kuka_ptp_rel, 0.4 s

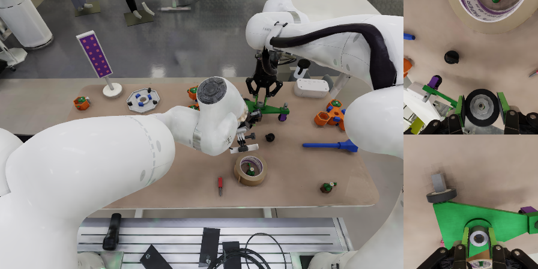R joints 15 29 1 -83 6 91 32, 571 -221 92, -37 2 -93, -26 -96 9, 30. L joints -96 22 45 -116 -34 162 144, 448 -148 100, 34 -39 -85, -6 90 -44, 52. Camera -10 -1 721, 56 2 -83, 0 -100 -2

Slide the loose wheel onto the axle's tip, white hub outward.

R: GRIP(0.0)
L: PTP_REL {A1 1.67, A2 0.64, A3 -1.15, A4 1.10, A5 -1.17, A6 -0.82, A7 1.54}
L: GRIP(11.7)
